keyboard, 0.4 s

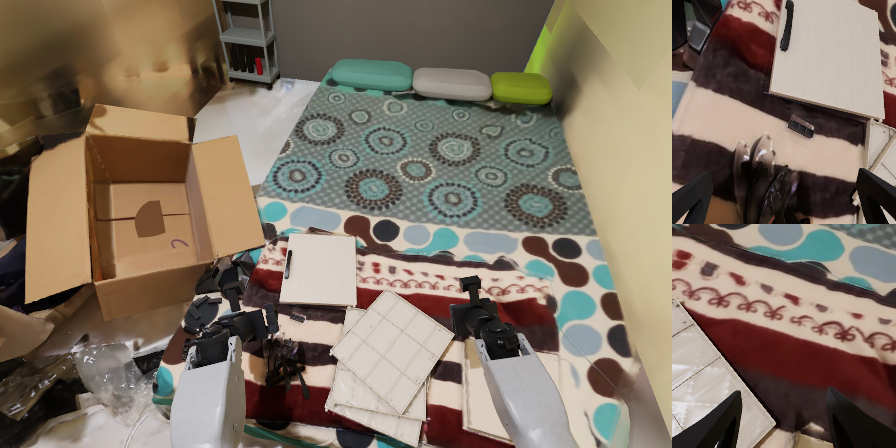R 344 789 412, 3 67 74, 98 -18 12, 52. L -181 777 374, 17 72 67, 95 -30 8, 89. Base. Camera 986, 1 75 66, 100 -1 0

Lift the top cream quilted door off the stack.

R> d2 f49 s31 k4 q5 l2 x34 L> d84 f31 s47 k7 q4 l29
